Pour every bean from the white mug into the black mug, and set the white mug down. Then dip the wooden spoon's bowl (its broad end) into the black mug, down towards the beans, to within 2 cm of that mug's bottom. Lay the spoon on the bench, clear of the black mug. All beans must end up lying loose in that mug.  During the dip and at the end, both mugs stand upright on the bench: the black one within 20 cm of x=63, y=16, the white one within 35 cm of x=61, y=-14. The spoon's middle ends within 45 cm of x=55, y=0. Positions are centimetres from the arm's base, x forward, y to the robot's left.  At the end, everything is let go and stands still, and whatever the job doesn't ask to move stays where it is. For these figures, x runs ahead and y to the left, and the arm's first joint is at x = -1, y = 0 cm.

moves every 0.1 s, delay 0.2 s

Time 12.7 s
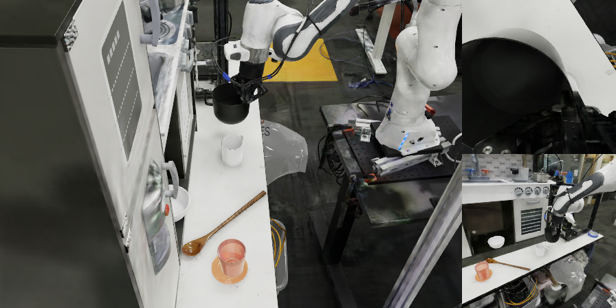C545 R510725529490599492578503437004e624609541

R497495503502502501497
R497495502
R498496501
R499497500
hold
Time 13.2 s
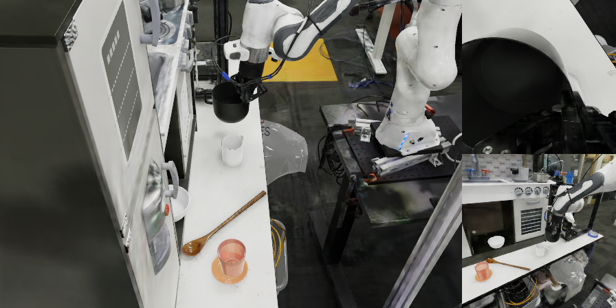C545 R509725530489599494577504436004e624609541

hold
hold
hold
hold
hold
hold
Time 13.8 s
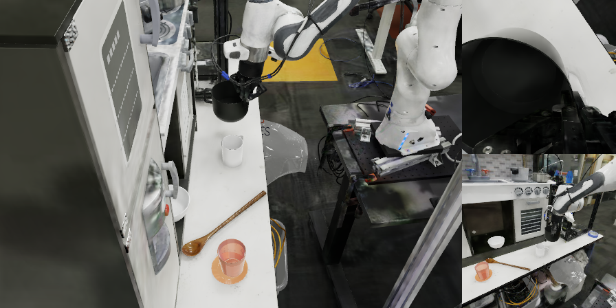C545 R509724530489599494576505436004e624609541

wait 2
R499500485500502500497
R496500471500503500497
R494500461501504500497
R491499454501505500497
R489500451501506500497
R487501454500506499497
